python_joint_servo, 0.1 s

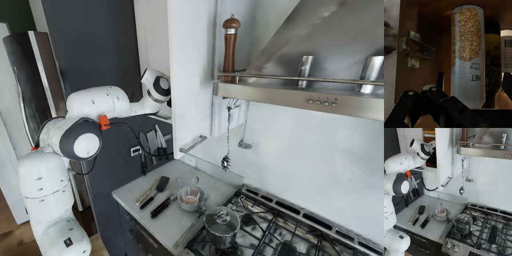R joints 8 1 4 -88 -47 141 54, 744 95 667, 85 -28 -44, 31 95 -1, 74. Camera 23 -592 889, 64 68 -36, 73 -68 0
arm.servo_j([0.145, 0.022, 0.077, -1.541, -0.820, 2.459, 0.939])
arm.gripper.move(0.074)

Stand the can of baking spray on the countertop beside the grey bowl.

arm.servo_j([0.133, 0.127, 0.069, -1.412, -0.795, 2.466, 0.896])
